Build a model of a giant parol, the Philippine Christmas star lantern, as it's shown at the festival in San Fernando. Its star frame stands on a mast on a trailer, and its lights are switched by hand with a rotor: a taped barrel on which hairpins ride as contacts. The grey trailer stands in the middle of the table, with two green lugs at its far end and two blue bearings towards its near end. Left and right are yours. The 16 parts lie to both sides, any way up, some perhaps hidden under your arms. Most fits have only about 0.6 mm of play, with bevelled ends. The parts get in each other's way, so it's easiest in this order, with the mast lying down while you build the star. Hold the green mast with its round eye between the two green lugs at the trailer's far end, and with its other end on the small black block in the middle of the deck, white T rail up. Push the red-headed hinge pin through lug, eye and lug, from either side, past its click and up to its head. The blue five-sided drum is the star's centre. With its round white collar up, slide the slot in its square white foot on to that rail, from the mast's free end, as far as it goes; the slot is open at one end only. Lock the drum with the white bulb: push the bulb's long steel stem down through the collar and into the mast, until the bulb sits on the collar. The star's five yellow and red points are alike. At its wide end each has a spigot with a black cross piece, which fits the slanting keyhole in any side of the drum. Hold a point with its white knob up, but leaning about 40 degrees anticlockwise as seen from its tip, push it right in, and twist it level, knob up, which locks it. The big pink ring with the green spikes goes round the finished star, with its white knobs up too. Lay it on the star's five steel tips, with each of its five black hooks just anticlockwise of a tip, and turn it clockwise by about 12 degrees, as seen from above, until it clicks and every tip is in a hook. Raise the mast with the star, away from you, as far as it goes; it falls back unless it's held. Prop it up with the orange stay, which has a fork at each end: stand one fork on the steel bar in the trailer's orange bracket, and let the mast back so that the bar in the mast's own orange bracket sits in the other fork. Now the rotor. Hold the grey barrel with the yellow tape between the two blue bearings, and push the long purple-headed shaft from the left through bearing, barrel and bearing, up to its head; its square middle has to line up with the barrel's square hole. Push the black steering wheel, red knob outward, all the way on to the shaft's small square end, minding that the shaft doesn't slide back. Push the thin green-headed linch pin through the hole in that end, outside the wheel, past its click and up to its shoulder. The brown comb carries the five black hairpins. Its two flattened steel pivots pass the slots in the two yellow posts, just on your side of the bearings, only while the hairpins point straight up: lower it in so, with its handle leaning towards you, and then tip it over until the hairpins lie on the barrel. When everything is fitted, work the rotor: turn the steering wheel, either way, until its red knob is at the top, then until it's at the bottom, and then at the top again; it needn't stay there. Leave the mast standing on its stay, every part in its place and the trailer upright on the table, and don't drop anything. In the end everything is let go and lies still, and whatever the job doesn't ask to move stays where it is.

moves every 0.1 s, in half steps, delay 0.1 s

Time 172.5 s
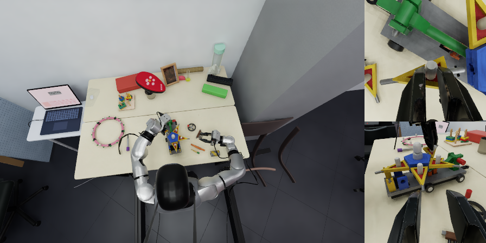C567 R525717314403514518519500598027e567688266 L471726328524595518572495431012e449676282

L504498499
L508498497
L511498493
L513500492
L515502490
L514504488
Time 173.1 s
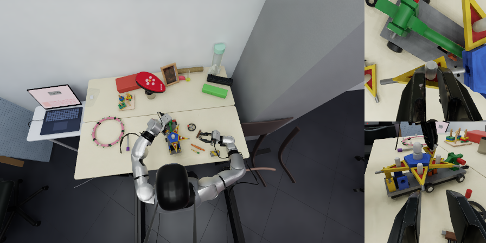C567 R525717314403514518519500598027e567688266 L472725328523595519572497431012e449676282

L514506484
L516506482
L514506484
L518506482
L523508479495502495490
